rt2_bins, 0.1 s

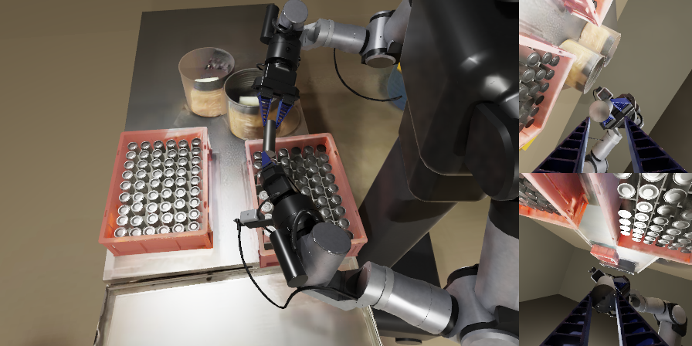R 326 -97 261, 13 87 -47, -94 -4 -33, 29. L 320 24 267, 42 -88 -25, 50 -1 87, 44. Camera 296 468 860, 6 -57 -82, -99 -10 0

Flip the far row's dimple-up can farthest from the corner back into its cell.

0 129 128 127 115 124 133 255 128 132 129 126 127 127 144
